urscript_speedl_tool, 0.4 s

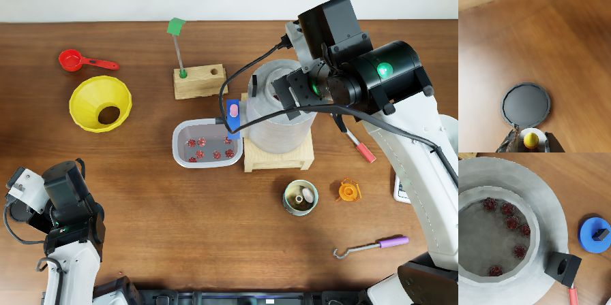R 135 577 346, -4 85 52, 88 -22 43, 95. L -406 762 178, -81 52 28, 38 9 92, 15. Camera 898, -1 94 35, 100 1 0

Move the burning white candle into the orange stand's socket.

speedl(in_tool([0.000, 0.000, 0.000, 0.00, 0.00, 0.00]), a=5) # right
rq_move(1) # right
speedl(in_tool([-0.011, 0.041, -0.092, -0.39, 0.03, 0.22]), a=5) # left
rq_move(255) # left
